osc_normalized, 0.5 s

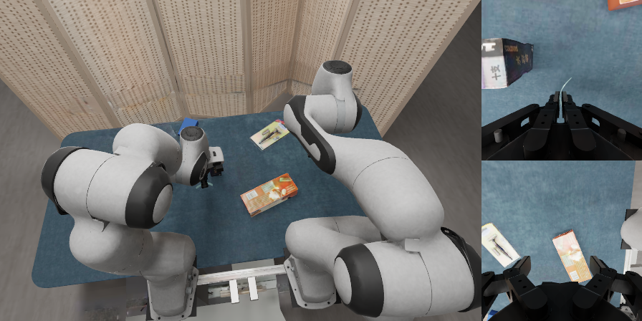R 329 -257 300, -1 2 -100, -100 2 1, 85. L 330 125 79, 0 1 -100, -98 -18 0, 4. Camera -195 9 1095, 52 -3 -86, -8 -100 -1

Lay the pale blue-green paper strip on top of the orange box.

[0.000, 0.000, 0.000, 0.000, 0.000, 0.000, -1.00, -0.085, -0.314, 0.158, 0.000, 0.000, 0.000, 1.00]
